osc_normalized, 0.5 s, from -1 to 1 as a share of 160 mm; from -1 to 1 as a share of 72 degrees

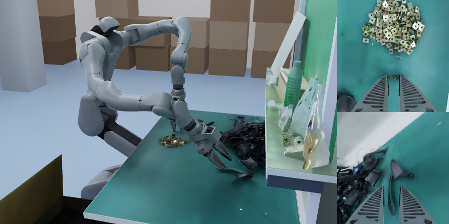R 722 -329 67, 59 31 -75, -21 -84 -51, 41. L 370 62 18, 1 -1 -100, -99 -15 0, 28. Camera 964 -1733 812, -32 88 -34, 94 34 0

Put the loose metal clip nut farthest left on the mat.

[0.000, 0.000, 0.000, 0.000, 0.000, 0.000, 0.30, -0.004, 0.002, -0.017, 0.000, 0.000, 0.000, 0.52]
